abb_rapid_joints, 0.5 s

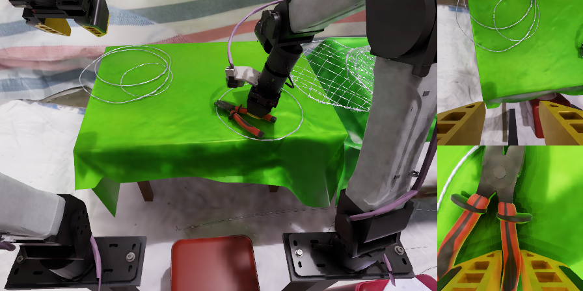R joints 14 111 71 -45 -12 -54, 344 -107 17, 4 23 -97, 93 -35 -5, 16. L joints -2 76 86 -74 1 1, 289 216 254, 43 -4 -90, -6 -100 1, 47. Camera -136 12 473, 63 -4 -78, -3 -100 3
T_ROB_R: MoveAbsJ [14.1,110.7,71.4,-45.0,-12.3,-54.1], vmax, fine, tool0;
T_ROB_R: g_MoveTo 15.9;
T_ROB_L: MoveAbsJ [-1.8,76.1,85.7,-74.5,1.4,1.0], vmax, fine, tool0;
T_ROB_L: g_MoveTo 47.0;

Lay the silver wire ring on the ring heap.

T_ROB_R: MoveAbsJ [13.2,106.2,78.5,-54.0,-12.1,-53.1], vmax, fine, tool0;
T_ROB_R: g_MoveTo 0.0;
T_ROB_L: MoveAbsJ [-14.3,77.1,77.7,-65.2,-7.1,-15.6], vmax, fine, tool0;
T_ROB_L: g_MoveTo 46.2;
